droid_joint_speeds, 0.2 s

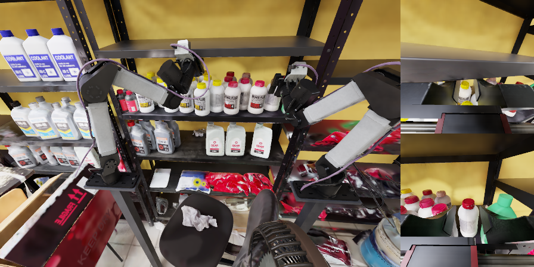R joints 28 79 26 76 26 -9, 377 -289 163, 93 0 36, 1 -100 -2, 63. L joints -52 99 61 73 -33 14, 374 79 260, 85 -21 49, -30 -95 11, 33. Camera -416 -8 443, 80 9 -59, 9 -100 -3

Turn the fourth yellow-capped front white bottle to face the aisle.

[-0.11, 0.21, 0.16, 0.04, -0.11, 0.03, 0.27, -0.02, -0.10, -0.25, -0.22, 0.11, -0.10, 0.41]
